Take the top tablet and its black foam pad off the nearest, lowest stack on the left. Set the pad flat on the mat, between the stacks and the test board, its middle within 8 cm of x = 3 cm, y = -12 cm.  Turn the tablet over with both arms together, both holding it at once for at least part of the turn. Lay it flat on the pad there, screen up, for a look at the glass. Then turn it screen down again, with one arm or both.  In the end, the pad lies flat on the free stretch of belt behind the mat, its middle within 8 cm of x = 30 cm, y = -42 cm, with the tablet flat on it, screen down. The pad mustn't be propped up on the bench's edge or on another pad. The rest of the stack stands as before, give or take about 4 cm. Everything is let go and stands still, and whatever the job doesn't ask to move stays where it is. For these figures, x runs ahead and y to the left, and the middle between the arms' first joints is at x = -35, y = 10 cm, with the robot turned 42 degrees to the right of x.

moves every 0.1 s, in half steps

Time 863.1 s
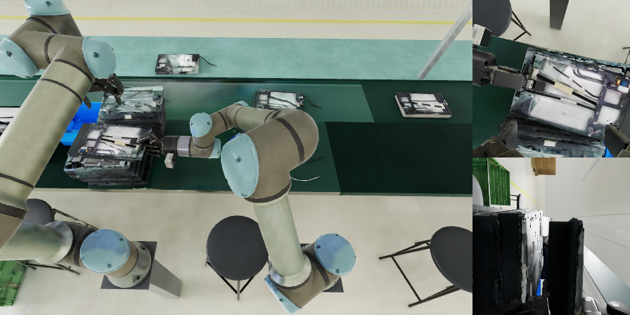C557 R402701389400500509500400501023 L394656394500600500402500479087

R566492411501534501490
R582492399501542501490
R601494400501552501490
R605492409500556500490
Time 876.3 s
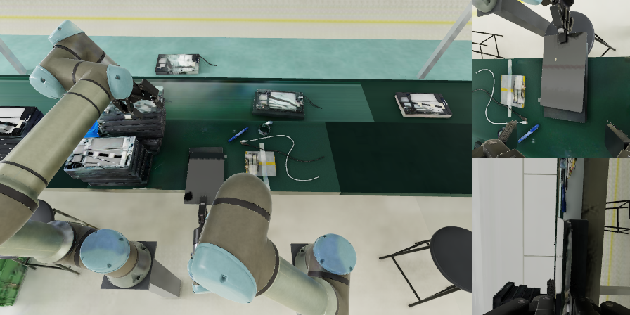C557 R468740353493500600500600500012 L430665395551586493414551496087

R500500500500500500485
R500500500500500500491
R500500500500500500491
R500490500500500500491
R500480500
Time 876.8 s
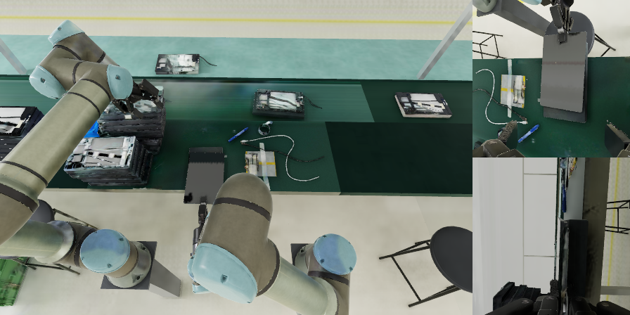C557 R468739353493500600500600500009 L430665395551586493414551496087

R497452500500500506491
R497432500499500510491
R500402500498500533491
R501388499497500551491
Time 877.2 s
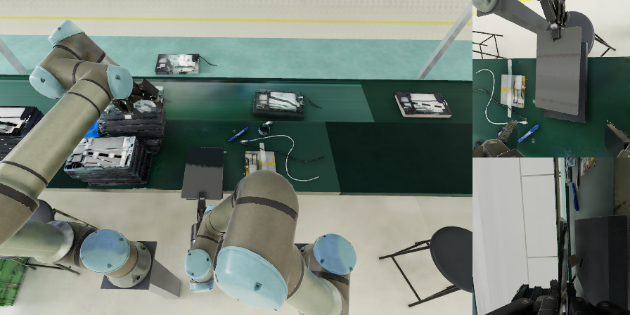C557 R467725353493500600487599499009 L430665395551586493414551496087

R500392500495502584491
R500408500493502601491
R497438500491500621491
R499458499493500625491
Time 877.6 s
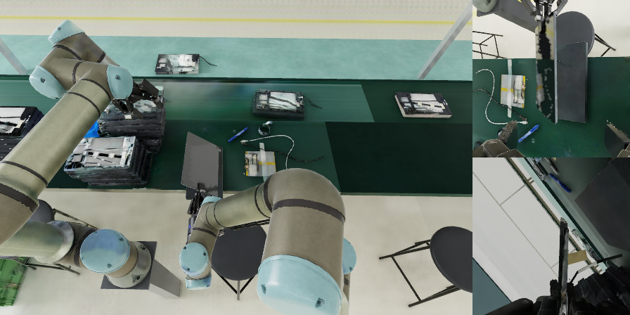C557 R468711353494500600436577496009 L430665395551586493414551496087

R497482500492500629491
R499492499492500629491
R499498499492500629491
R499498499493500628491
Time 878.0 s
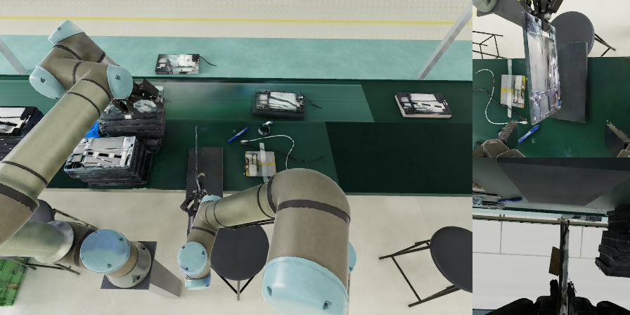C557 R468709353493500600400493493009 L430665395551586493414551496087

R499500499493500628491
R497500500492500629491
R500516500492500629491
R500530500491502627491
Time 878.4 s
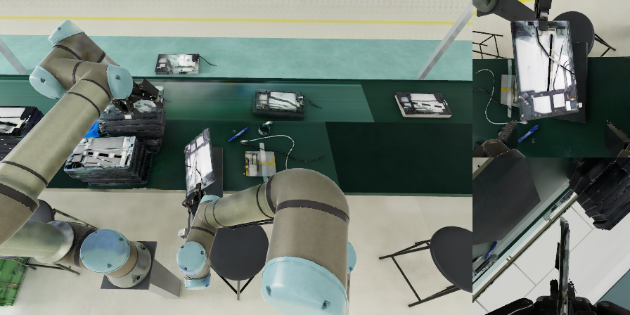C557 R468710353494500600438421496009 L430665395551586493414551496087

R500560500493506612491
R500578500495508598491
R499586499498508571491
R499582499500508551491
